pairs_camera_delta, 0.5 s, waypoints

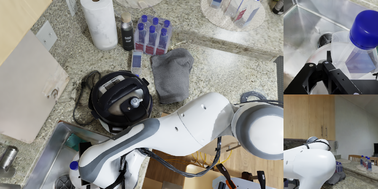R -249 303 743, -73 45 51, -23 -87 43, 59. Camera 1014, 1 -45 -89

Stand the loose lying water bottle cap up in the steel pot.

position x=-5 y=+18 z=+46 rotation rx=-0.4 ry=+1.4 rz=+3.8 grip=-39
